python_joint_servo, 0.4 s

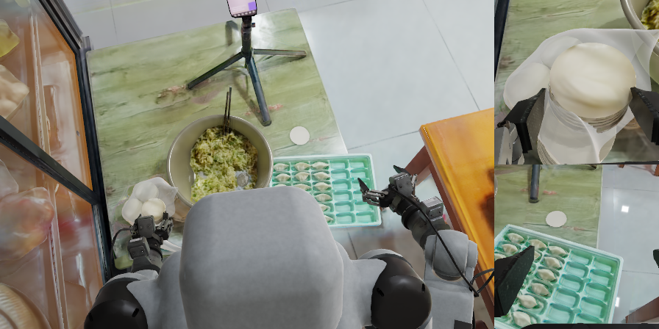R joints -115 77 75 134 19 -29 -40, 305 -344 249, 80 19 -57, 26 -97 3, 100. L joints 118 -87 -36 -131 -9 25 -2, 278 265 123, 74 7 -67, 10 -99 0, 65. Camera -22 11 1300, 34 -2 -94, -9 -100 -1
right.servo_j([-2.004, 1.336, 1.301, 2.331, 0.336, -0.503, -0.706])
right.gripper.move(0.100)
left.servo_j([2.053, -1.515, -0.631, -2.295, -0.162, 0.431, -0.039])
left.gripper.move(0.065)

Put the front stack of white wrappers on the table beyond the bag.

left.servo_j([2.073, -1.516, -0.637, -2.351, -0.166, 0.453, -0.045])
left.gripper.move(0.059)
